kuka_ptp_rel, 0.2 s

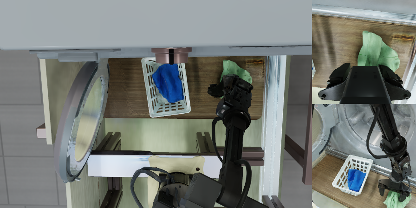R joints -26 28 37 3 26 -36, 235 -117 36, -2 0 -100, 12 -99 0, 54. Camera 350 5 814, -20 6 -98, 0 -100 -6

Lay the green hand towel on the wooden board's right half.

PTP_REL {A1 -0.05, A2 0.34, A3 -0.15, A4 0.14, A5 -0.19, A6 -0.28}
GRIP(55.8)
